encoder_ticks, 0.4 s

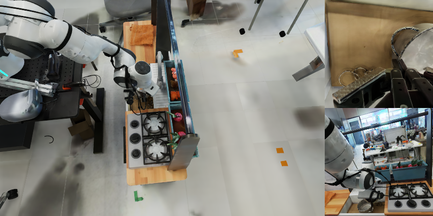R joints -23 80 16 -71 -17 143 -12, 649 -84 69, -8 14 -99, -12 98 14, 6. Camera 717 -680 1100, 4 44 -90, 100 -7 1
1790,2953,2231,1239,1855,3673,1917,6

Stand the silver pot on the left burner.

1764,2845,2241,1110,1853,3687,1928,0
